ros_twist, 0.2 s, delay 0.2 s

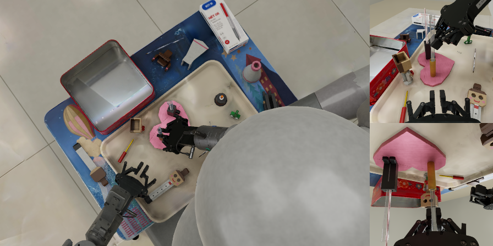R 263 26 112, 54 45 -71, -64 77 1, 7. L 227 120 67, 38 -86 -35, -91 -41 0, 9. Camera 107 74 1241, 13 -9 -99, -59 -81 0

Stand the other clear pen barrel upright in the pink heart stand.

right_twist: {linear: {x: -0.003, y: 0.000, z: -0.029}, angular: {x: 0.00, y: 0.00, z: 0.00}}
right_gripper: {position: 0.002}
left_twist: {linear: {x: 0.000, y: 0.000, z: 0.000}, angular: {x: 0.00, y: 0.00, z: 0.00}}
left_gripper: {position: 0.008}
